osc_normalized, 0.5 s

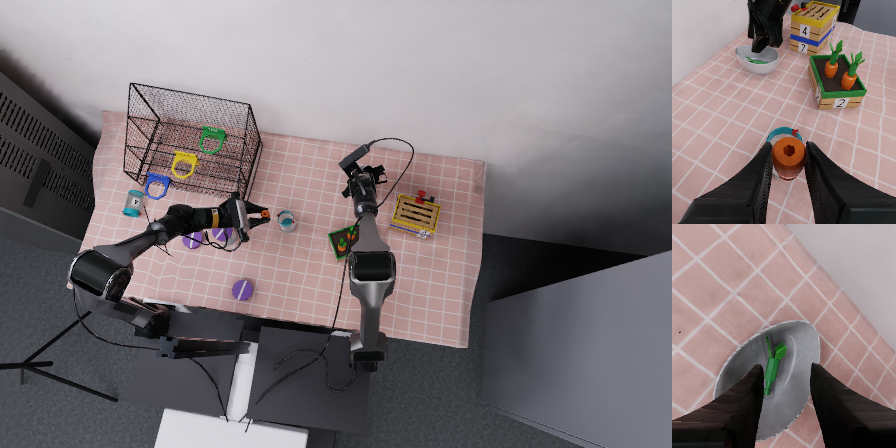R 501 -229 76, 51 -1 -86, 59 -72 36, 34. L 316 34 146, 33 -79 -51, -92 -39 1, 23. Camera -6 -209 1212, 29 4 -96, 14 -99 1

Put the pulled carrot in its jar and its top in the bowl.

[-0.016, -0.003, 0.069, 0.000, 0.000, 0.000, 0.31, 0.000, 0.000, 0.000, 0.000, 0.000, 0.000, 1.00]
